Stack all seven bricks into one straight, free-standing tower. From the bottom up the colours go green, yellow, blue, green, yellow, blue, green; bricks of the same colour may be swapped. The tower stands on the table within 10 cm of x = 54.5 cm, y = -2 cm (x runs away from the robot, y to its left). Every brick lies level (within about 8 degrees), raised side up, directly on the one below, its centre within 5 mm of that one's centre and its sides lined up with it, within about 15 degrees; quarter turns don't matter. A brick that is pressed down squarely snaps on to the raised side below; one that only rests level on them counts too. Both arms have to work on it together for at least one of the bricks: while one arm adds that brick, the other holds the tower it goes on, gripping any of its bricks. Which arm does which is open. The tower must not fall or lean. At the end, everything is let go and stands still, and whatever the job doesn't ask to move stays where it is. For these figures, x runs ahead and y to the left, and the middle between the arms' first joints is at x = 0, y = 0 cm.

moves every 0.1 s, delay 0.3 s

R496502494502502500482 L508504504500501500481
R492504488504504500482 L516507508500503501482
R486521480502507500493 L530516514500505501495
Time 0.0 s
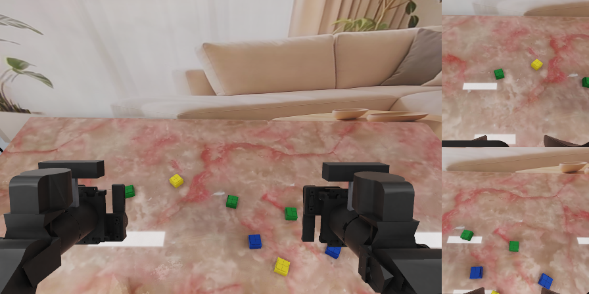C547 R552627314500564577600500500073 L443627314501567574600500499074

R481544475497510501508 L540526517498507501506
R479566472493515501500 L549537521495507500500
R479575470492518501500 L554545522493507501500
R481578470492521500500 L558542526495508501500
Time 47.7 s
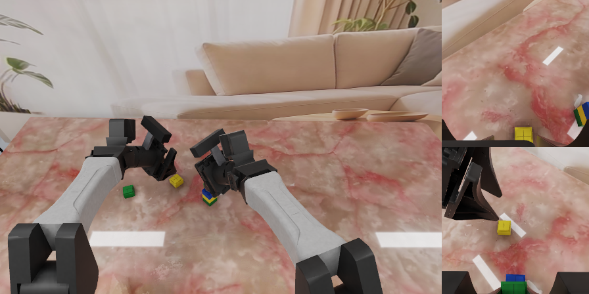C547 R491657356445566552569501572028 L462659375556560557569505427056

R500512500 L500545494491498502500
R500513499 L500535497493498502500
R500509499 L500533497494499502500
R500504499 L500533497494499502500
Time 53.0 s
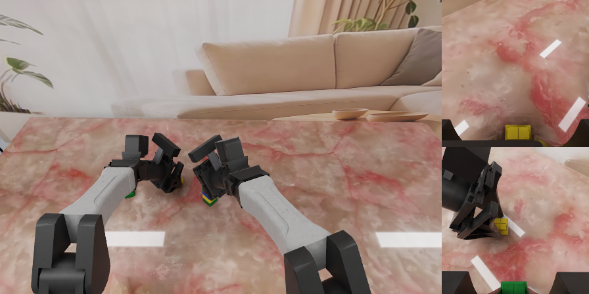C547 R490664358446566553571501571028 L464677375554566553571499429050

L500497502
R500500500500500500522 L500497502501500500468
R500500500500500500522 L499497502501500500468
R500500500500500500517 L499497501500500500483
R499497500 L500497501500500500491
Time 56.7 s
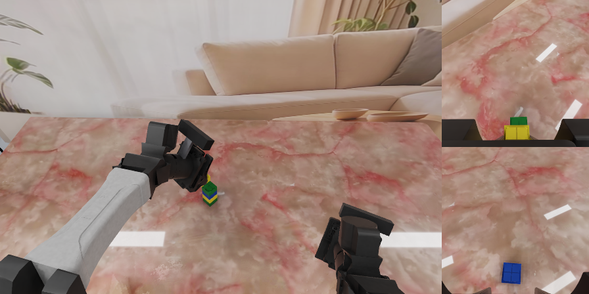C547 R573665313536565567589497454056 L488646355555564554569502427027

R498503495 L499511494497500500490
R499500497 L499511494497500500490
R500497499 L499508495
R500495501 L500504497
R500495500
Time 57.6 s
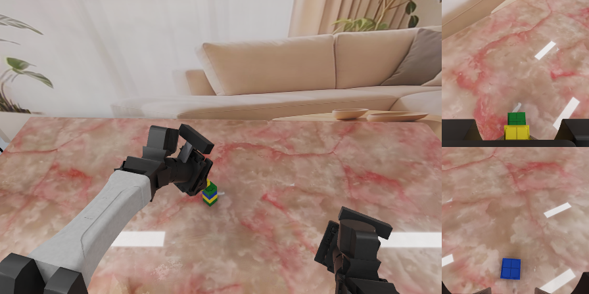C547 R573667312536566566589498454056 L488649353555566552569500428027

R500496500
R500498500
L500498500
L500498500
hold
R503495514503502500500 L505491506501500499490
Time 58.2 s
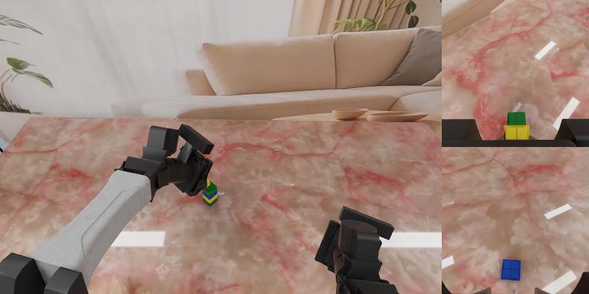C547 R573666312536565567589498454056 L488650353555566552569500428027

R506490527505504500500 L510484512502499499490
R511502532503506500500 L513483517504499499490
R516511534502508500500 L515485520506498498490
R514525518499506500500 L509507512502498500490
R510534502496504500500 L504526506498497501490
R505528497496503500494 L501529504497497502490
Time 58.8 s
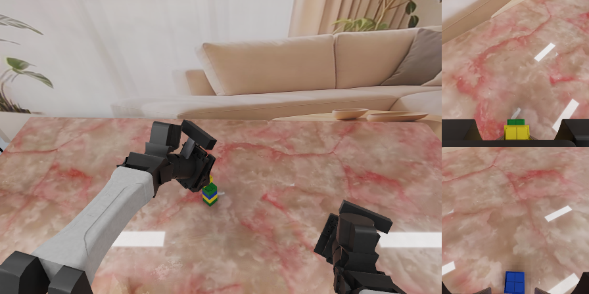C547 R574667318538563568587500451056 L491647355556564553569500427027

R501526493495502500494 L499529501496498503490
R501517496496502500500 L499524500497498503490
R503510498497501500500 L499518501499499502490
R503508498 L499513501
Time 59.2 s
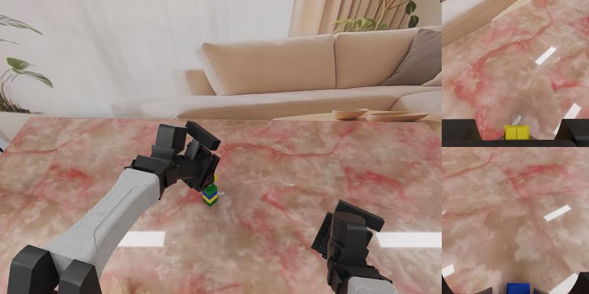C547 R575674321539563567586500449050 L493651357556563554570500428027

R503508498 L499510501
R502508498 L498508501
R502508498 L499508501
R502508498 L499508501
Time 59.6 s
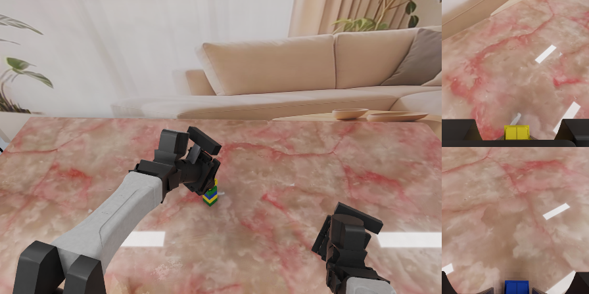C547 R575675320539564566586500449049 L493654357555564554570500428027

R503508498 L498508501
R503508498 L498508501
R502507499 L499508501
R501506499 L499508501
R501506499 L498508501
R502505499 L499508501
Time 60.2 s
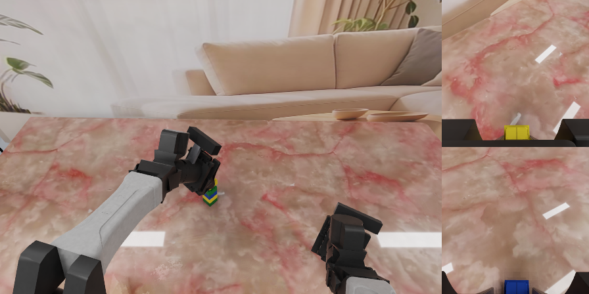C547 R575676320539564566586500449049 L493654357555564554570500428027

R502505499 L499508501
R502505499 L499508501
R502505499 L498508501
R502505499 L499508501
R501505499 L499507501
R501505500 L499507501
R501502500 L499506501
L499506501
L499507501
L499506501
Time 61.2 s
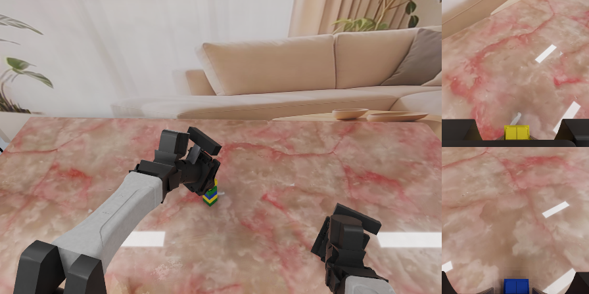C547 R575677320539565565586499449049 L493655357555564554570500428027

L499506501
L499506501
L499506501
L499506501
L499505501
L499503500
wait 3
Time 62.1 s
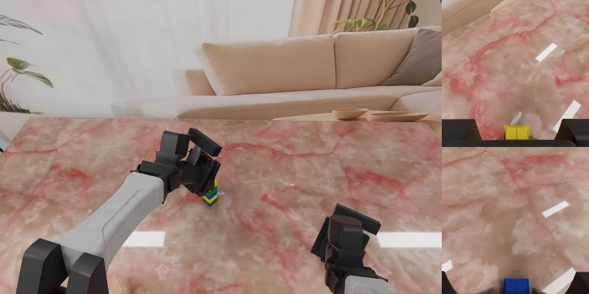C547 R575678320539565565586499449049 L493656357554565553570500429027

L500504500499500501490
L500508500
L500515498496500502490
L499520495494500502490
L496536488489500503490
L494551481485500505490
L493556477483500505490
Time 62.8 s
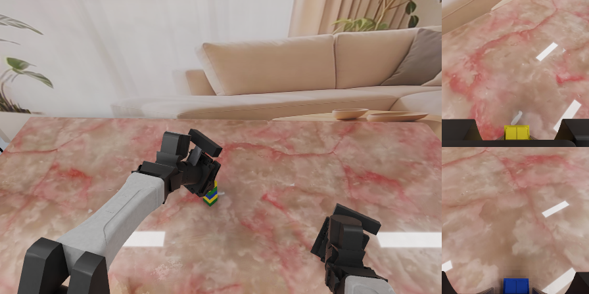C547 R575678320539565565586499449049 L493657358554565553570500429027

L492564472481500506490
L492563473481500506490
L492563473481500506490
L496530489492500503490
L500498503502500500490
hold
L500502500
L499503500
L499503500
L499503500
L499503500
L499503499
L500503499
L499503499
L499502500
L499503499
L500502499
L500503499
R500500500500500500468 L499503499499500501523
R500500500500500500468 L499503499499499501523
R500500500500500500482 L499502500499499500517
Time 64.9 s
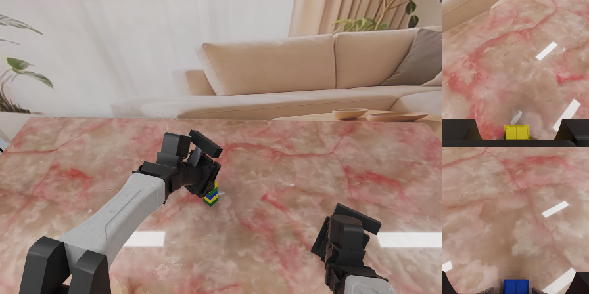C547 R575677320539565565586499449049 L493658358554566553570499429027

R500500500500500500490
R500500500500500500490
R500500500500500500490
hold
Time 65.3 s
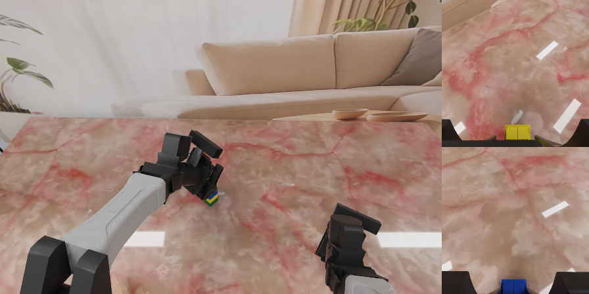C547 R575677320540565565586499449028 L493659358553566553571500429050

R500477506503500499490 L491484494501501500506
R501454511507500499490 L483469489503502500506
R493439514508495499490 L472458484503498499500
R485429515509490499490 L464444483506494498500
R463439519507479499490 L453443493510483498500
R444451522506469499490 L447453500511475498500
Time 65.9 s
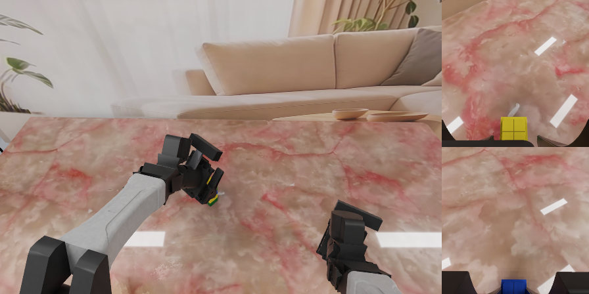C547 R575673320540567563586498449028 L491660354552570549571497429057

R428470524502462500490 L443471503507468498500
R424481523498459500490 L440485502503465499500
R425481524499459500490 L439490502502463499500
R425482523499458500490 L439487503504463499500
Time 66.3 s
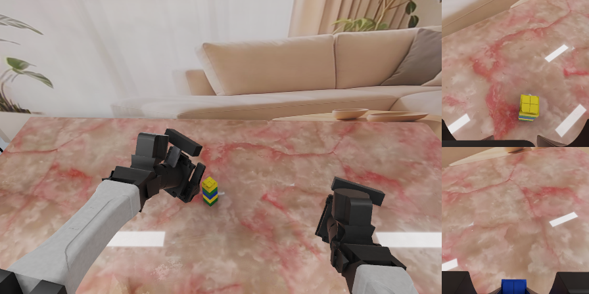C547 R567656326529562572593499464028 L479650352545566561580500441056

R424482521500458500490 L439482504505462499500
R423479521501458501490 L439480504506462499500
R422479520501458501490 L439487506505461499500
R422479519501458501490 L439497506503461500500
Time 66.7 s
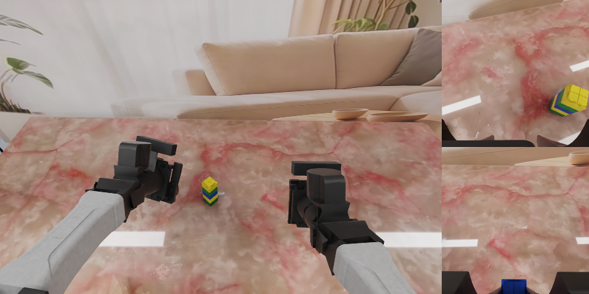C547 R546649335500564577600498502028 L463654352521568570596500471056

R422480519502457501490 L440493508504462500500
R421480519502457501490 L441492511505464500500
R424482517503460501490 L452499517506469500500
R426484517503462502490 L461502523507475500500
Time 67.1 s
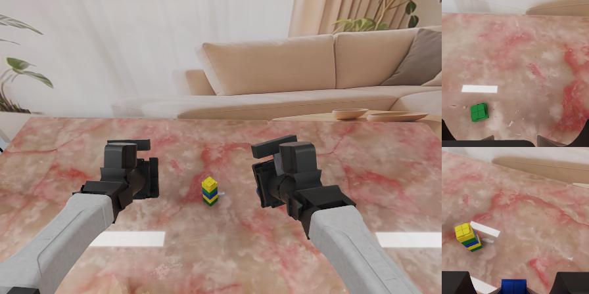C547 R524643343471565570592499540028 L446655353494567574600501507056

R442497516503476502490 L480511516505482500500
R455509518504490503490 L493519506502488500500
R473526507500498501490 L496510502502492500500
R484535497495502500490 L497503500502495500500
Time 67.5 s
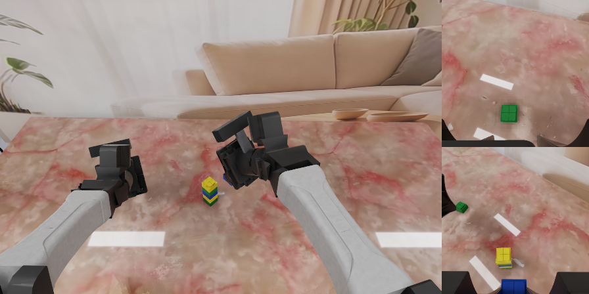C547 R506638350450566556574500567028 L435660356474567570594502533056

R491530492494502499490 L499499501
R494527489493501499490 L500496502
R493520491495500499490 L500497501
R492517491495500500490 L500497501
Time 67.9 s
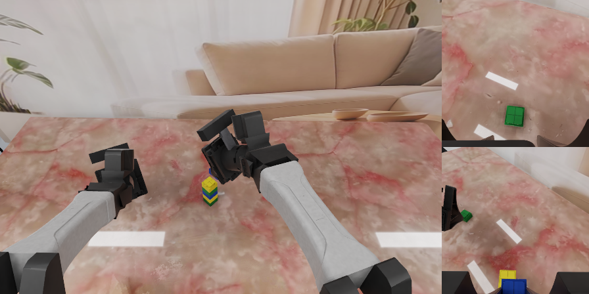C547 R497641356444562555569497572028 L432665357467566567590502543056

R492517491495500500490 L501497501
R492517491495499500490 L501497501
R492517491496499500490 L500497501
R492517491496499500490 L501497501
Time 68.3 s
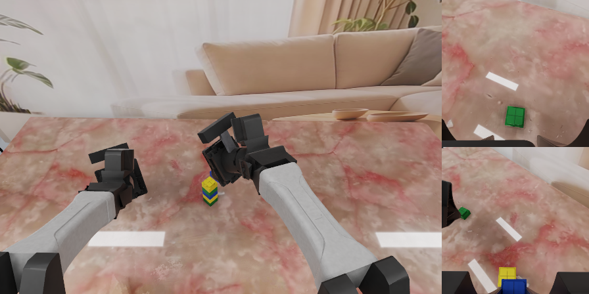C547 R497642356445563555570498571028 L432665357467566567590502543056

R492517490495499499490 L501497501
R492516490495499499490 L501497501
R492516490496499500490 L501497501
R491515491496499500490 L501497501
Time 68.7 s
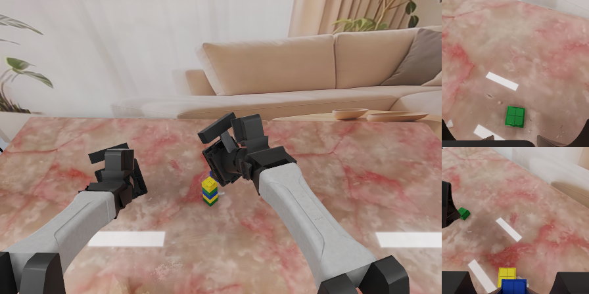C547 R497643356445563556570498571028 L432665357467566567590502543056

R492516490496499500490 L500497501
R492515490495499500490 L500498501
R492515490495499500490 L500498500
R492515490496499500490 L500498500
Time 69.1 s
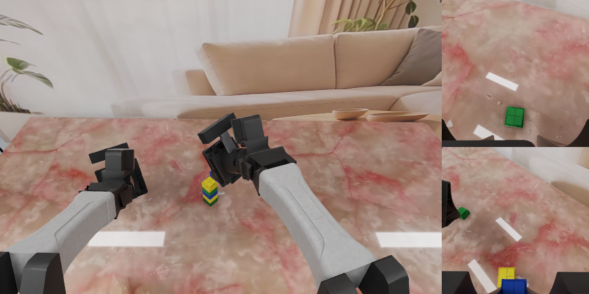C547 R497643356446563556570498571028 L432665357466566567590502543056

R492515490496499500490 L500498500
R492515490495499500490 L500498500
R492514490496499500490 L500497501
R492513490496498500490 L500497501
R492514490496498500490 L500497501
R492514490496498500490 L500497501
R492514490496499500490 L500497501
R492514490496499500490 L500497501
R492514490496499500490 L500497501
R487504496497499500490 L492493512502505500500
R483495502498500501490 L484489524504510500500
R481494507 L482499531504513500500
R482494511 L478509532503514501500
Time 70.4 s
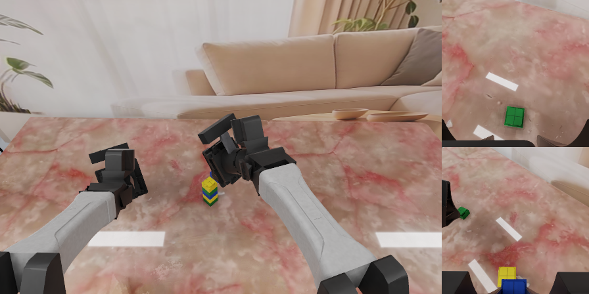C547 R497643356446563555570498571028 L432665357467566567590501543056

R486507507500501501490 L484528515498511501500
R489520502498501500490 L493540501495509500500
R491523500 L502531498496506500494
R493525497497500499490 L506523496496503500494
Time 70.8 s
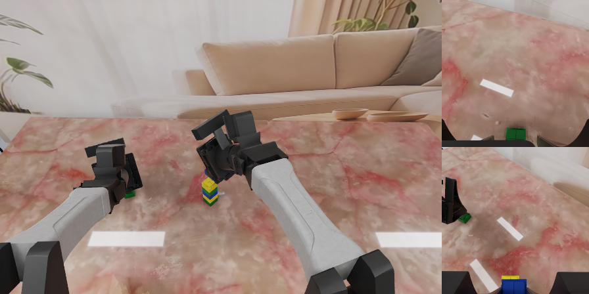C547 R493643358446563555570499571028 L427667365472563572593500536056

R494526495496500499490 L504514497497502500500
R495526494496500499490 L501509499
R494522494496500499490 L502507499
R494518493496500499490 L502507499
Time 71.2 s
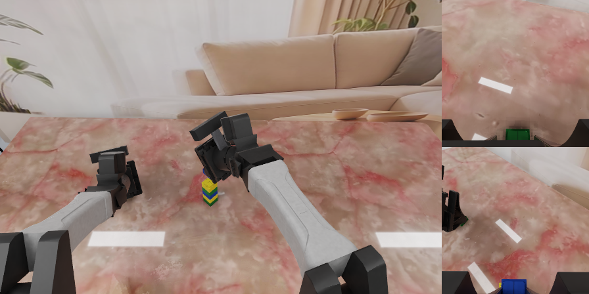C547 R492645360446562557571498570028 L427675365475565572594501533050

R494515494496499499490 L502507499
R494514494497499500490 L502507499
R495514494497499500490 L502507499
R495513494497499500490 L502506499
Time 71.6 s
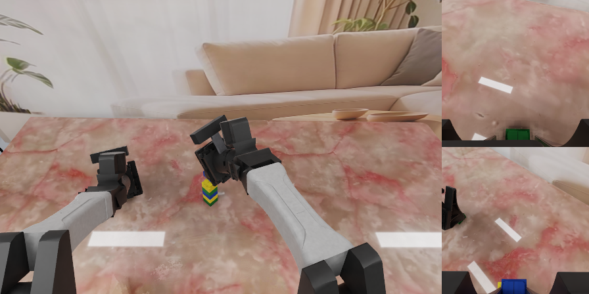C547 R492648360447563557572498570028 L427675365475565572594501533050

R495512493496499499490 L501505499
R495512494497499500490 L501502499
R494511494497499500490
R494511494497499500490
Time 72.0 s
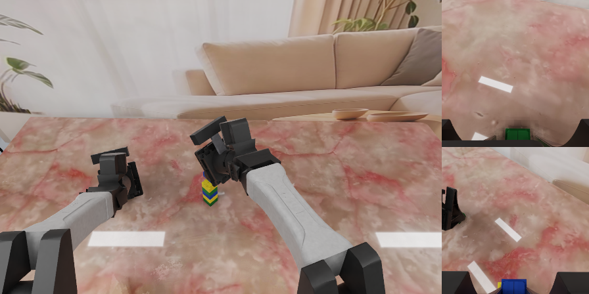C547 R492648360447563557572498570028 L427676365475566571595501533050

R495511494497499500490
R495511494497499500490
R494511494497499500490
R494511494497499500490
R494511494497499500490
R495511494497499500490
R495511494497499500490
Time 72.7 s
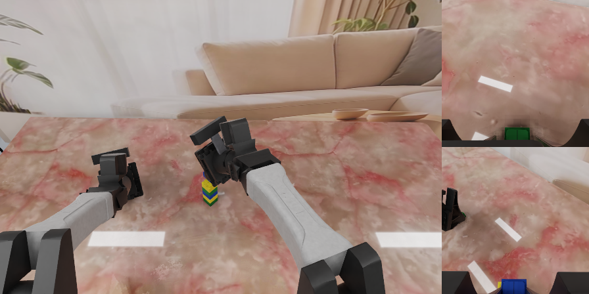C547 R492648360447563556572498570028 L427676365475566571595501532050

R495510495
R495510495
R495509495
R495509495
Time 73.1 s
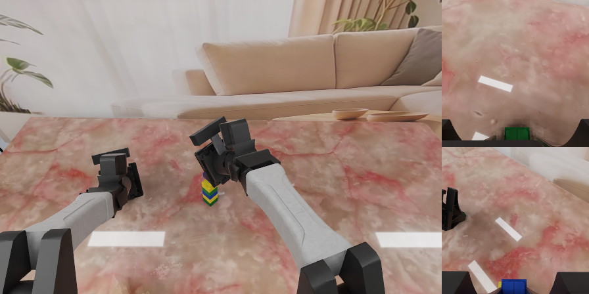C547 R492649359447563556572499570028 L427676365476566571595501531050

R495509495
R495509495
R496509496
R496508496
R498506498
R499504499
R499503499
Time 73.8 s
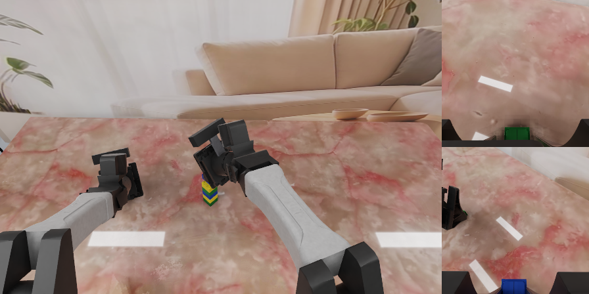C547 R491650359446564555571499570028 L427676365476566571595501531050

R499503499
R499503499
R499503499
R499503499
R499503499
R499503499
R499502499
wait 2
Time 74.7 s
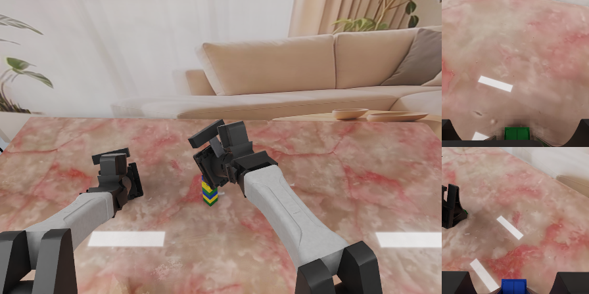C547 R491651358446564555571500570028 L427677365476566571595501531050

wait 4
R499503500499500499490
R499508500
R500515499496500498490
R502519497495500498490
R505534490490500496490
